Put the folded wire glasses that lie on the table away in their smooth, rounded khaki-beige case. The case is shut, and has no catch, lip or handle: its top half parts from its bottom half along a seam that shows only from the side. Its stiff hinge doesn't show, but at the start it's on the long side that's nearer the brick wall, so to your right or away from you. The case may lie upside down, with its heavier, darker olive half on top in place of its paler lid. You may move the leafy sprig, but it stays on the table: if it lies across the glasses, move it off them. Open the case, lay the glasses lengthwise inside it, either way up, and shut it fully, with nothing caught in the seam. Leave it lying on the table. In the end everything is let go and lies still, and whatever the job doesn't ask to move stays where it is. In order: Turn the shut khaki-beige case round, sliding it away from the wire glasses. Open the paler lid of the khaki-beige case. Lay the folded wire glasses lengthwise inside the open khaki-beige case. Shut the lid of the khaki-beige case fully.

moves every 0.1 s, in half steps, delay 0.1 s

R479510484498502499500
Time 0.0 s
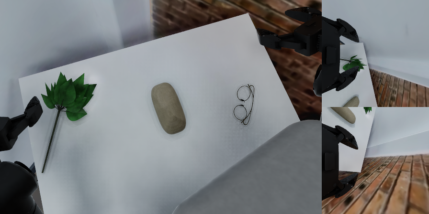C573 R573659361456559568583499556093e596654246 L413662306495560580600501506093e460654200

R459520468496504499500
R442526455494504498500
R442526453494504498500e486504467
R440526453494504498500e488504468
R463518469
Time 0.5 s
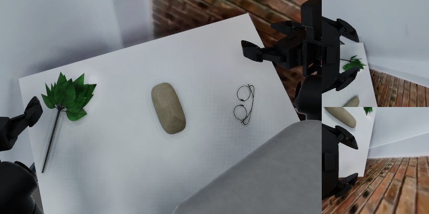C573 R562665351461562568586498551093e592655240 L413662306495560580600501506093e460654200

R458516470496500501500
R456522463494504498500
R440528453494504498500
R461518469
R459518466494502500500
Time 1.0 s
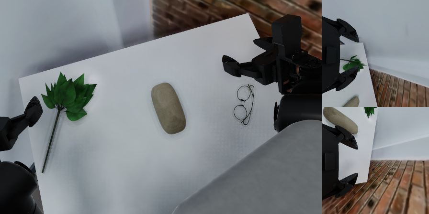C573 R551670343463565567587499549093e588655234 L413662306495560580600501506093e460654200

R456522463494506498500
R438524454494502500500
R463516467
R467516470496502499500
R457522461495506497500
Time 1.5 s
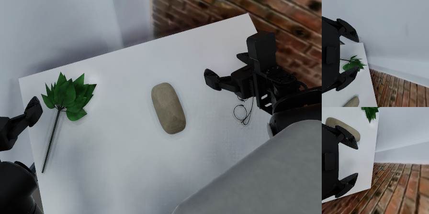C573 R541675336467568566589499545093e588655230 L413662306495560580600501506093e460654200

R446528452492504498500
R470518471
R474520474494504498500
R460524464495506497500
R447528457494504498500
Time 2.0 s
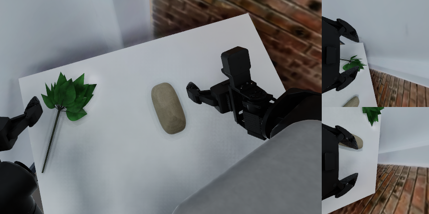C573 R530680327472571564591499541093e588655228 L413662306495560580600501506093e460654200

R464518472
R463520469496502499500
R455522465496506499500
R445528452492502500500
R463518469
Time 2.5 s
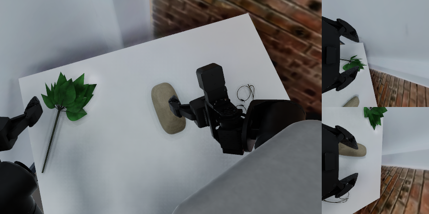C573 R520685318475574562593500537093e588655226 L413662306495560580600501506093e460654200

R469514477498500499500
R472512480498504499500e500500506
R471514476e502502509
R477512484499500498500
R483508487
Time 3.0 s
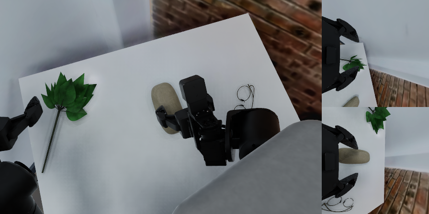C573 R513689312477576561593500536093e588655227 L413662306495560580600501506093e460654200

R484504490498502499500e506502516
R488504493e515502523
R489506495
R489504493
R491504494
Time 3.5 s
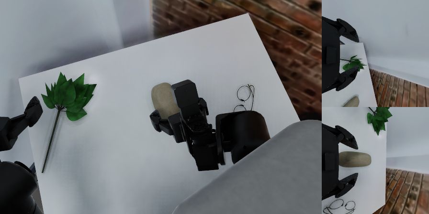C573 R510690310477576561594500535093e589655229 L413662306495560580600501506093e460654200

R493504494498502499500e516502525
R495504497e516502525
hold
hold
hold
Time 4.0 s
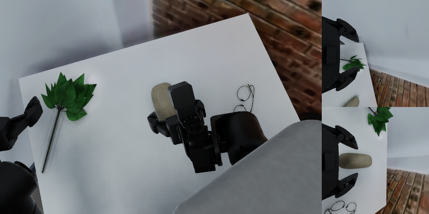C573 R509690309478577560594500535093e591655232 L413662306495560580600501506093e460654200

hold
R498518506
R495536509
R497548510
R495546509e530498535
R498540508e531498539
R499522504
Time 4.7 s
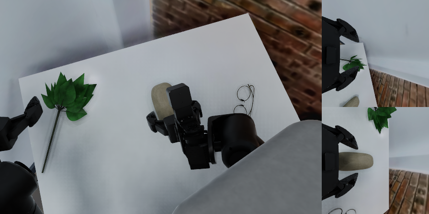C573 R508700312478577560594500534093e595655236 L413662306495560580600501506093e460654200

R496516501
R495518503
R501522504e518496526
R499514502e519496530
R499506502501500498468
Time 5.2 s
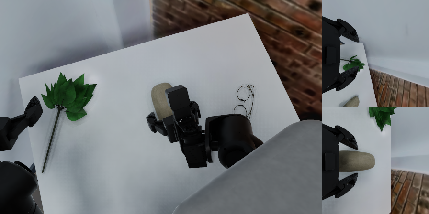C573 R508705313478577560594500534093e597655240 L413662306495560580600501506093e460654200

R496500499500500500468
R499500498499500502473
R499500498499500502481
R499500498500500500481
R498500499500500500481
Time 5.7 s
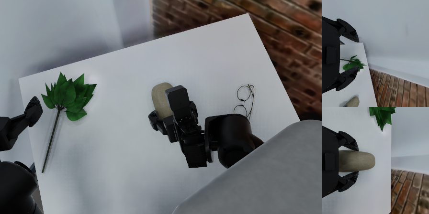C573 R508705313478577560594500534080e598654242 L413662306495560580600501506093e460654200

R498488499
R498476499
R498478501
R499490504e505498512
Re507498512
R501498504
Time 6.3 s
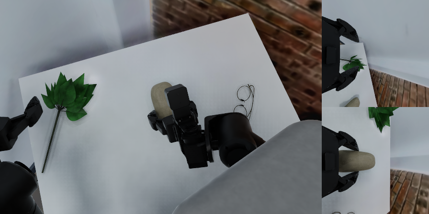C573 R507702313478577560594500534080e599654243 L413662306495560580600501506093e460654199

hold
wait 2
R499500496500490500490 L509504496502506501500
R496500491500482500490 L517510490502512499500
R494500484501472498490 L523516483502514499500
R489498478500464500490 L521516483502514499500
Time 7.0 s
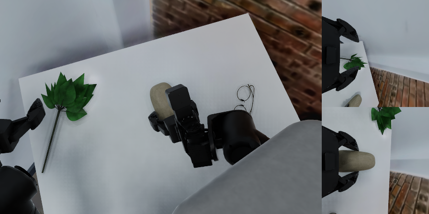C573 R506702311471577557589500545080e603653247 L416663305501558581600501498093e461654195

R491498479502462501490 L529520479502518499500e498496452
R493500481502462499490 L531522477502520499500e494494445
R491500479501462498490 L526524472502520501500
R493498481501464498490 L530524475502522499500
R493498480502464499490 L531526475502520499500
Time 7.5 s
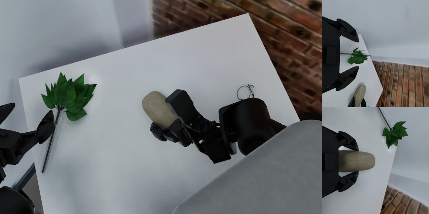C573 R503702305453577544569501572080e612648257 L426667301518555582598500479093e461653185

R493500480502462499490 L530526475502520499500e490486452
R493500480501462498490 L531524475503522497500e484484452
R494500482502464499490 L526526472502522501500
R493500481502464499490 L531526475502522499500
R493500480501464498490 L531526475502520499500
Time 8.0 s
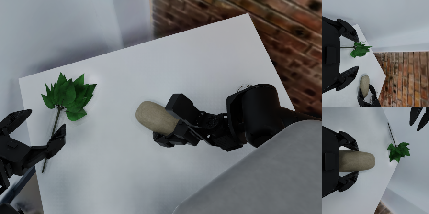C573 R500702299441576526541501591080e617641268 L435672295535551579591500459093e460650176

R493500481502464499490 L531524477502520499500e482484468
R496502482502464499490 L531524477502522499500e477482471
R494502482501464498490 L531526475502522501500
R493500486502464499490 L535526476502522499500
R492500483502464501490e496478530 L535524476503524497500
